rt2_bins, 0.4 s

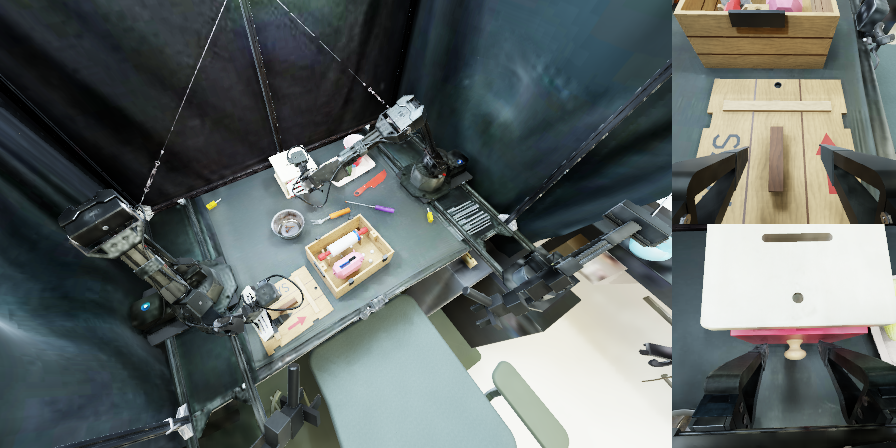R 199 2 64, 65 -2 -76, -1 -100 1, 54. L -190 258 65, 4 -70 -71, -100 -8 2, 59. Camera -434 216 837, 45 -26 -85, -50 -87 0

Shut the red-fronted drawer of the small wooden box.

0 130 128 128 128 128 128 29 128 127 128 128 128 128 12
